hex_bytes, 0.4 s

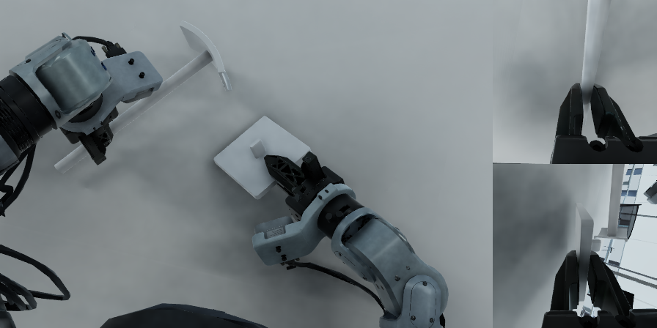R 33 641 186, -58 48 66, -32 -87 37, 8. L -179 649 220, -3 100 -5, 60 -2 -80, 10. Camera 691, 0 96 28, 100 0 0

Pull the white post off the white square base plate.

8017E18108827F37EBFFF7FA7E48F680E7DB806FFF
